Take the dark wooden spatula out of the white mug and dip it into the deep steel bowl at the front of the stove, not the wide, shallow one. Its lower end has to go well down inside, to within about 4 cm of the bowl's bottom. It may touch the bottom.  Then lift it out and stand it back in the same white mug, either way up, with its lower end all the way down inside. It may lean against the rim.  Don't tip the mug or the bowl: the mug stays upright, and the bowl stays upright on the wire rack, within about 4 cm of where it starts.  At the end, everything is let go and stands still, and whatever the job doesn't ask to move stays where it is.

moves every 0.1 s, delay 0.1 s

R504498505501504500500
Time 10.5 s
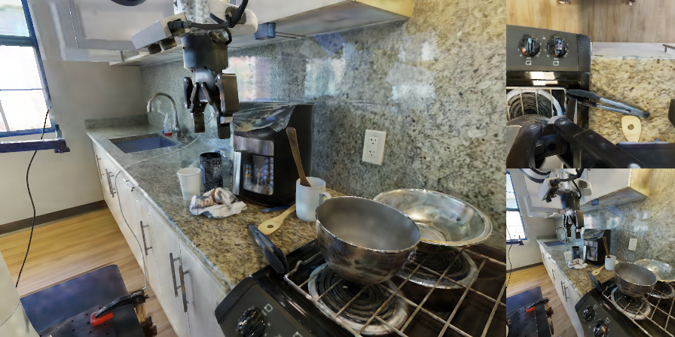C519 R480528366500600497438502579088e388446292

R508496509503508500500
R516493518505516500500
R523490526507521500500
R528488531508525500500
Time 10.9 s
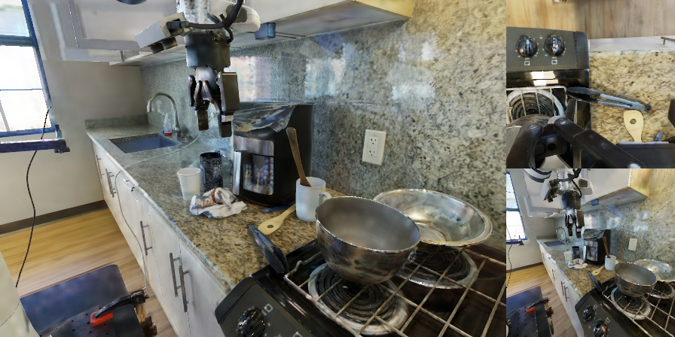C519 R481527369500600500445500584088e389445293

R530488534508526500500
R530488535508527500500
R530487535508527500500
R530488534508528500500
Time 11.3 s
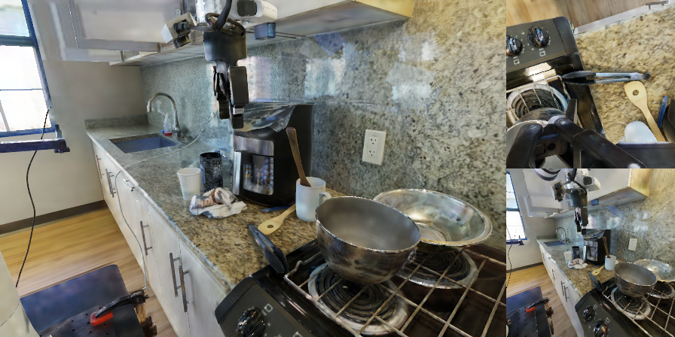C519 R489524377502600508468493595088e393443298

R529488533508528500500
R528489532508528500500
R527490531508527500500
R527492531509527500500
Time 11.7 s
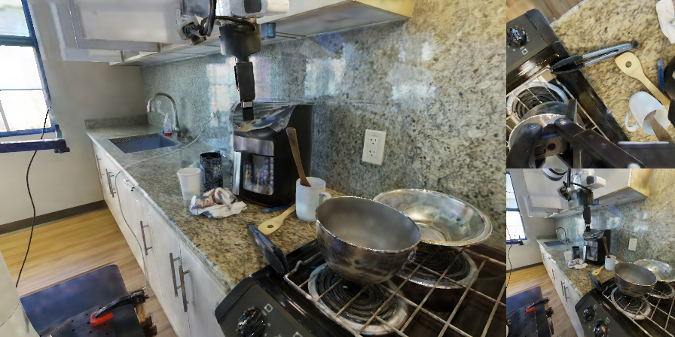C519 R498520387507598516498484599088e398442304

R527493531509527500500
R530494534509527500500
R532495537509528500500
R533496539509528500490
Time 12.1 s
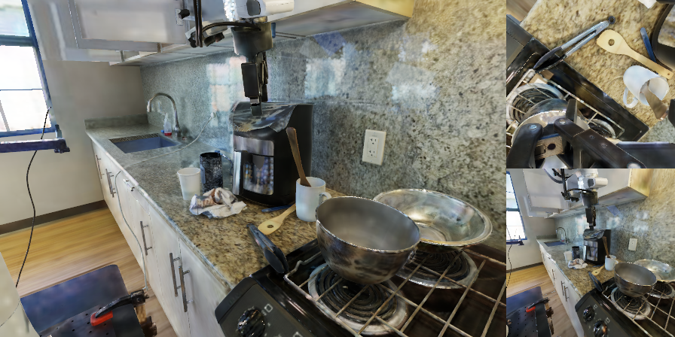C519 R506518396513597522524475594088e403441308

R532498537508526501490
R525499528506519501493
R522500524505517501491
R520499520505516500491
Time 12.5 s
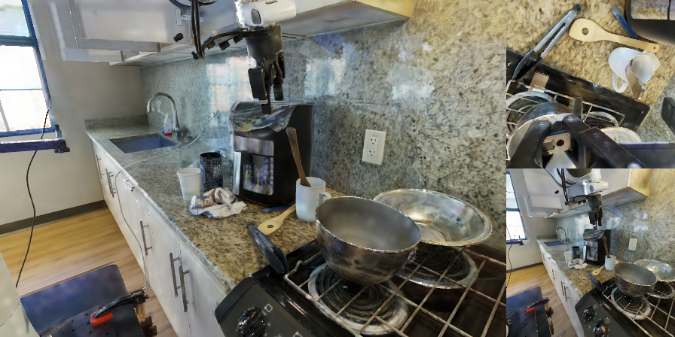C519 R512518404517595525542470585078e408441312

R519499518504515499491
R517499515503513499500
R513499511502509499500
R512499509502508499491
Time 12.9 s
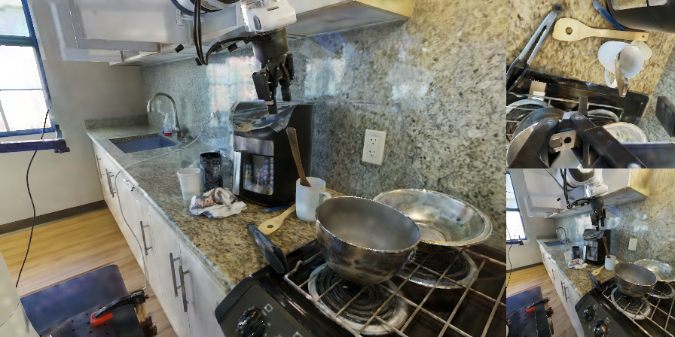C519 R516518409520594527553466578069e411441315

R511499508502507499491
R511499508501508499493
R511500508501508499500
R511500509501508499500
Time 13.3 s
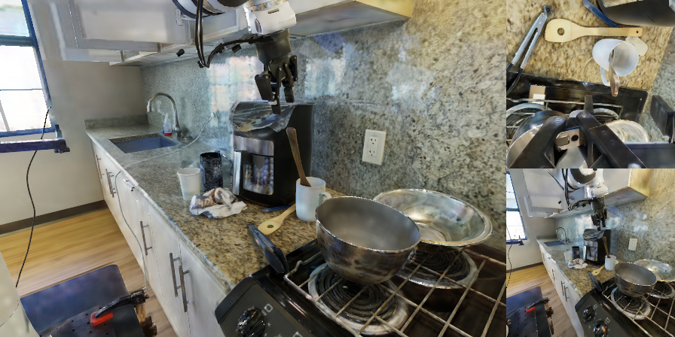C519 R519518411522594528559465573060e413442317

R509500507501505499500
R507499504501504499500
R506499502
R505499501
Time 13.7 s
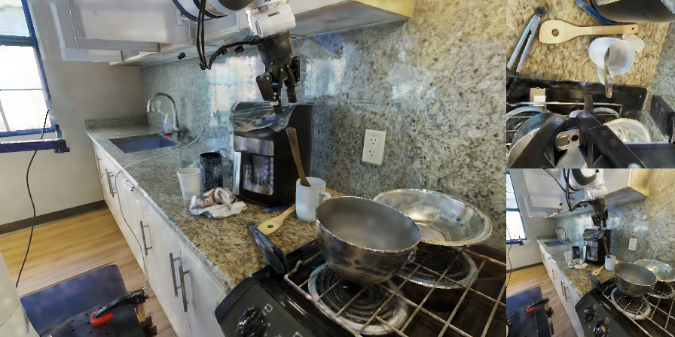C519 R520519413523593528562464570060e415442317

R504499501
R503499501
R503499501
R502499501
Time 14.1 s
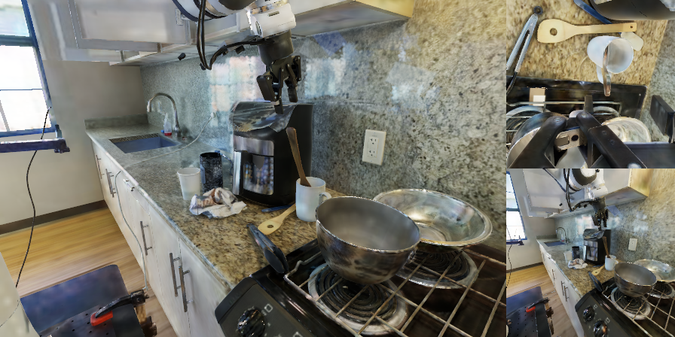C519 R520518413524593528562463569060e415442318

hold
hold
hold
hold
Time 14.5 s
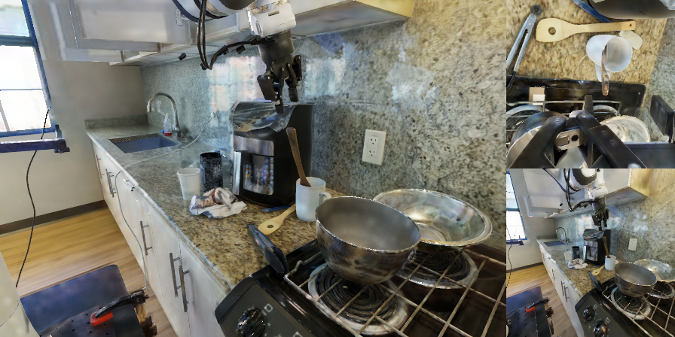C519 R521518413524593528562463569060e415442318

hold
R502510501500499500488
R504520502500499500488
R507534504499498500483
R507541504499498500492
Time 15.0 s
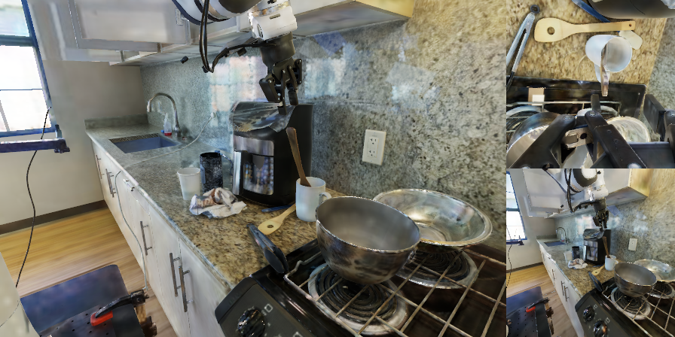C519 R522521414525593528562463569046e417442319

R506539504499498500494
R504534504
R503527503
R502522503
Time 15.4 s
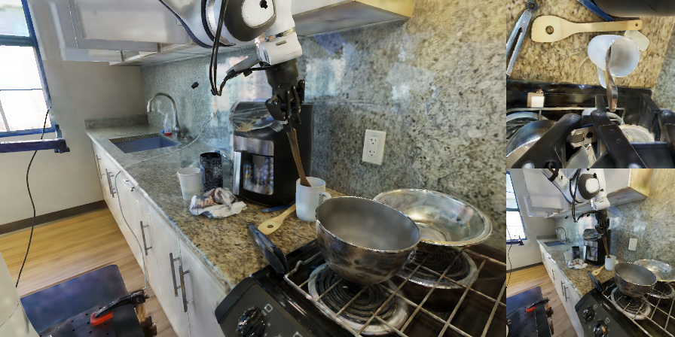C519 R525532416524593527562464570039e422444322

R501518502
R500515501
R499511500
R499510500
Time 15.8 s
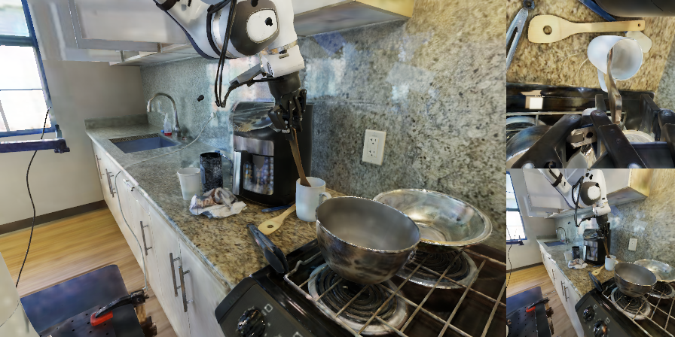C519 R526537417524593527562464570039e425444324

R498510500
R499510500
R499511500
R498509499
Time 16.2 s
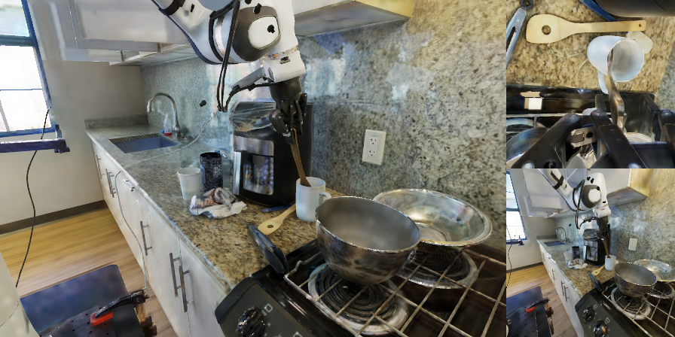C519 R527539418524593527561464570039e426445324

R497506499500500500489
R497504498500500500489
R496502498500500500492
R496502498
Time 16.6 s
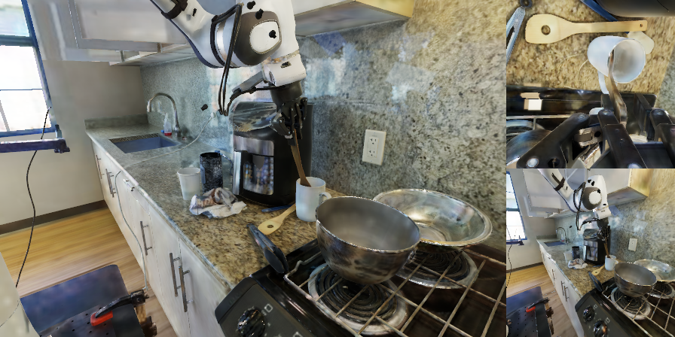C519 R527540418524593527561464570028e427445325

R496502498
R496502498
R497501498
R497500498
R497499499
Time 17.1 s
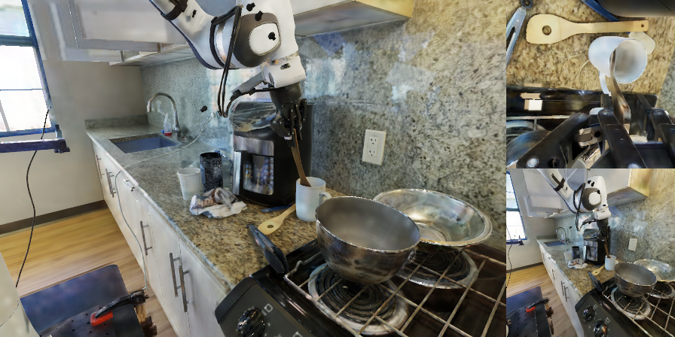C519 R527541418524593527561464570028e427445325

R498498499
R498497498500500500472
R499497498500500500472
R500498498500500500475
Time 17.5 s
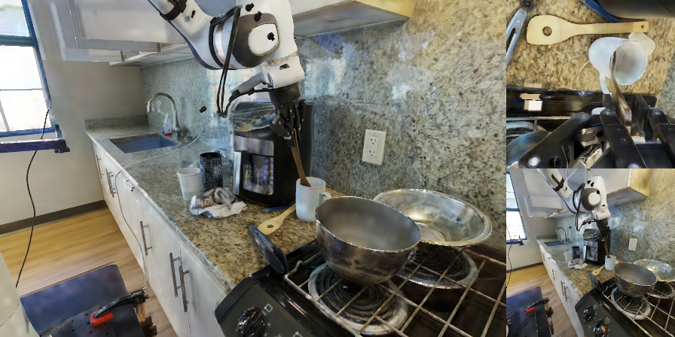C519 R526541418524593527561464570019e427445325

R500499498500500500486
R500500499500500500491
R500501499500500500491
R500501499500500500491
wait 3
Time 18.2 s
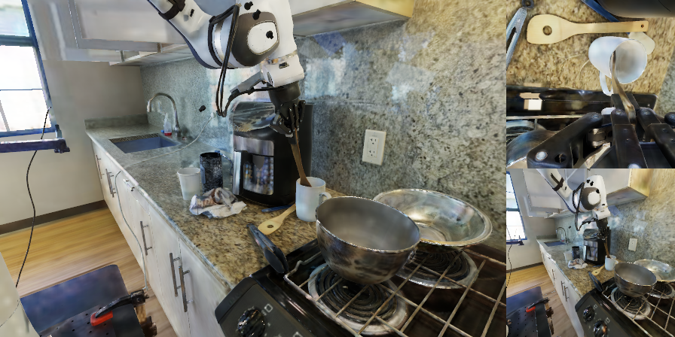C519 R526541418524593527561463570008e427445325

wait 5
R504492505497500503491
R508484510495500505491
R509469511494500506491
R511458512494500505491
R505446503498500502491
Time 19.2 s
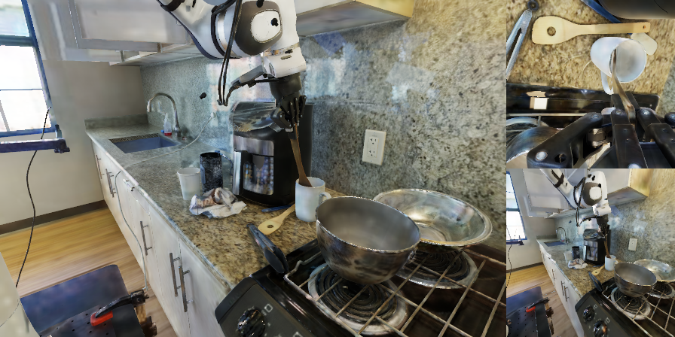C519 R526536418521595525562468571008e426445324

R497439494501500498491
R491431486504500496491
R484424481505500496491
R488429466504499497491
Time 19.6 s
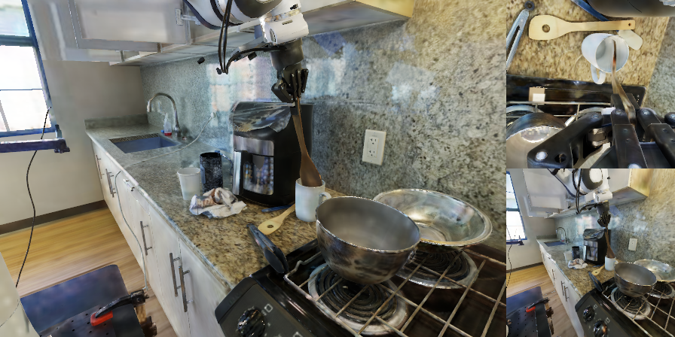C519 R526519417523594526562465570008e422444322

R493439453
R500458447
R504474447
R505485451499498502491
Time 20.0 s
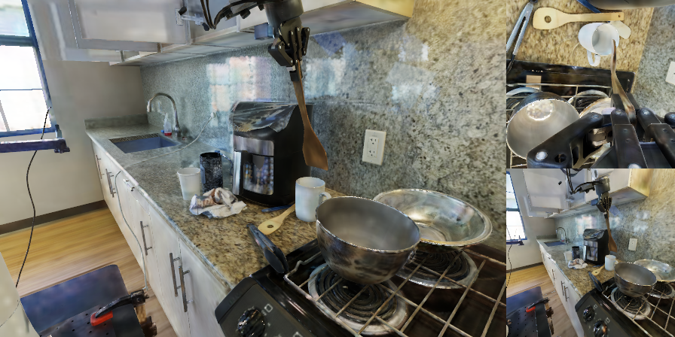C519 R525499402526592529562461569008e411441314

R503492464498498502491
R504493465498498502491
R504493464499498501491
R505492458499497501491
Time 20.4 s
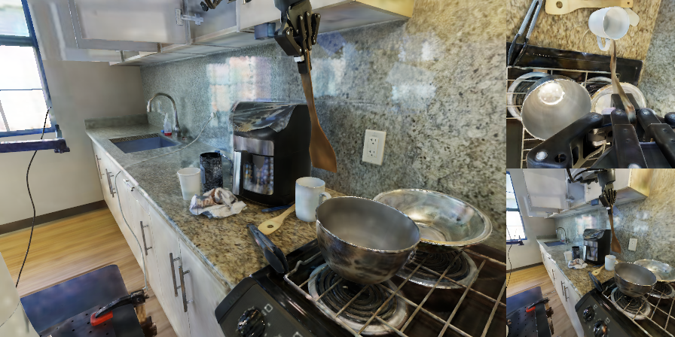C519 R527497392525593528562463569008e408441310

R504493465
R503493463499498501491
R504494462499498502491
R505495457498498502491
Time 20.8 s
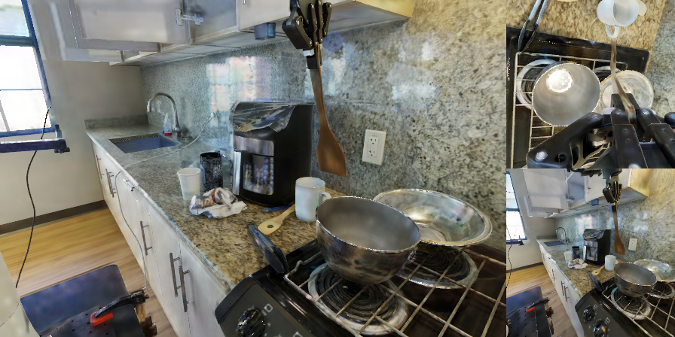C519 R529496380525593527562463569008e405441308

R504495465499497501491
R505495464499497501491
R504496463499497501491
R505495458498498502491
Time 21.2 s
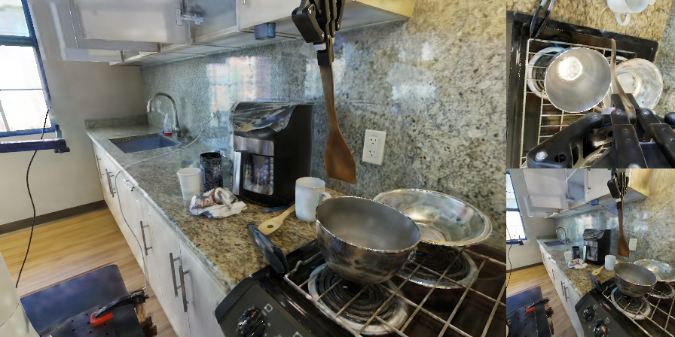C519 R531495368523594526563465570008e404441306

R505495465
R505495464
R506495466499498501491
R506495466498497501491
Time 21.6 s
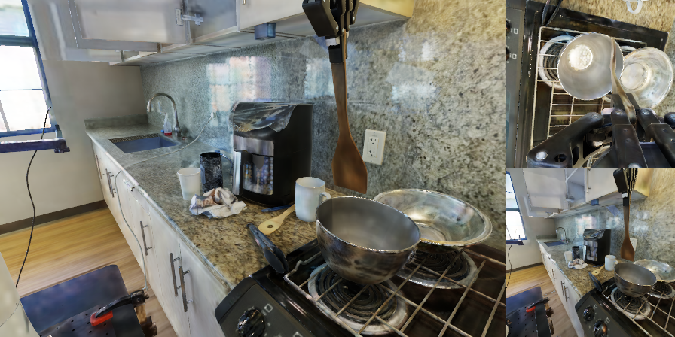C519 R533495356522594525563466570008e403441304

R506495469498497501491
R505494476498497501491
R504497483
R504500487
